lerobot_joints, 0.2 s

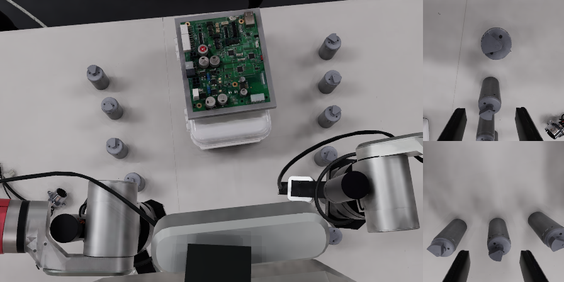R joints -57 -71 97 -122 -35 54 -81, 165 -248 92, 0 0 -100, 98 -18 0, 54. L joints -53 45 -88 -120 -149 -75 -23, 147 122 92, 0 0 -100, -28 96 0, 54. Camera 134 -9 944, 18 -2 -98, -10 -99 0
{"right_j1.pos": -56.8, "right_j2.pos": -70.8, "right_j3.pos": 96.6, "right_j4.pos": -121.6, "right_j5.pos": -35.2, "right_j6.pos": 53.9, "right_j7.pos": -80.9, "right_grip.pos": 61, "left_j1.pos": -53.4, "left_j2.pos": 45.5, "left_j3.pos": -87.9, "left_j4.pos": -119.9, "left_j5.pos": -148.7, "left_j6.pos": -75.1, "left_j7.pos": -22.8, "left_grip.pos": 61}

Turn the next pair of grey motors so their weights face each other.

{"right_j1.pos": -56.6, "right_j2.pos": -69.3, "right_j3.pos": 96.7, "right_j4.pos": -118.8, "right_j5.pos": -35.6, "right_j6.pos": 52.7, "right_j7.pos": -81.6, "right_grip.pos": 62, "left_j1.pos": -54.7, "left_j2.pos": 44.7, "left_j3.pos": -89.5, "left_j4.pos": -117.2, "left_j5.pos": -148.2, "left_j6.pos": -72.6, "left_j7.pos": -23.0, "left_grip.pos": 62}
